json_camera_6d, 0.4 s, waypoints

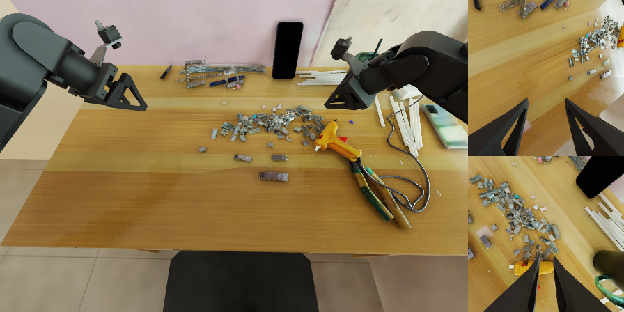R 244 -136 473, -37 19 91, 62 -68 39, 22. L -220 -112 411, 41 28 87, 85 23 -47, 59. Base. Camera 431, 0 -50 -86
{"right": {"position": [0.244, -0.136, 0.473], "rotation": [-0.693, -0.707, -0.139, 0.617, -0.682, 0.392], "gripper": 0.022}, "left": {"position": [-0.220, -0.112, 0.411], "rotation": [0.330, -0.933, 0.142, 0.851, 0.230, -0.472], "gripper": 0.059}, "base": [0.000, 0.000, 0.000]}

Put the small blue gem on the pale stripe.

{"right": {"position": [0.326, -0.110, 0.513], "rotation": [-0.785, -0.571, -0.239, 0.427, -0.779, 0.460], "gripper": 0.023}, "left": {"position": [-0.220, -0.112, 0.411], "rotation": [0.331, -0.933, 0.141, 0.851, 0.230, -0.472], "gripper": 0.059}, "base": [0.000, 0.000, 0.000]}
